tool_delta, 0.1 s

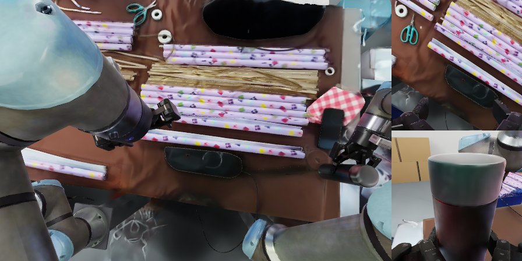R 476 722 -48, -34 40 -85, -93 0 37, 65. L -121 416 59, 0 100 -3, 91 1 42, 88. Camera 838, -5 99 15, 100 5 0

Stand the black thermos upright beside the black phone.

R492500504500500500461 L500500500
